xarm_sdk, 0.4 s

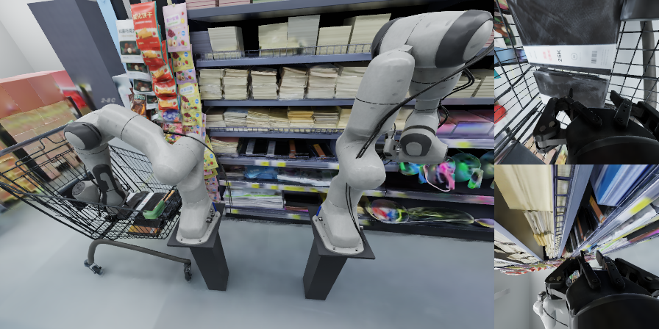R 323 -434 165, 62 71 -35, -23 -26 -94, 35. L 118 880 -166, 34 3 -94, -94 9 -33, 87. Camera -526 -7 689, 80 11 -58, 10 -99 -6
right.set_servo_cartesian([322.5, -434.4, 165.0, -110.4, 0.1, -41.2])
right.set_gripper_position(340)
left.set_servo_cartesian([117.7, 879.6, -166.0, -160.5, 3.5, -94.2])
left.set_gripper_position(846)

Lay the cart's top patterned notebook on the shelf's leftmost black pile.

right.set_servo_cartesian([322.6, -434.5, 165.1, -110.4, 0.1, -41.3])
right.set_gripper_position(341)
left.set_servo_cartesian([124.3, 888.7, -176.8, -160.4, 3.1, -94.7])
left.set_gripper_position(847)
